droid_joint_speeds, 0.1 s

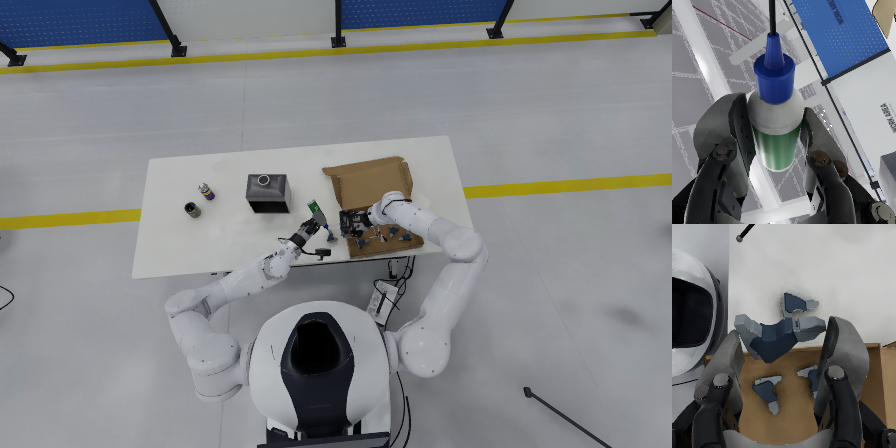R joints 13 -51 -40 -78 -29 -43 -6, 461 -109 147, 0 71 -70, 100 3 2, 60. L joints 41 -53 -9 -97 160 1 -25, 494 -18 218, 74 -68 -3, 34 40 -85, 36. Camera 2 -45 1335, 38 -3 -93, -8 -100 -1

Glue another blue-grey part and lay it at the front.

[-0.04, -0.01, 0.01, -0.04, 0.07, 0.05, -0.01, 0.62, -0.18, -0.04, 0.28, -0.01, -0.17, -0.07, -0.33, 0.81]
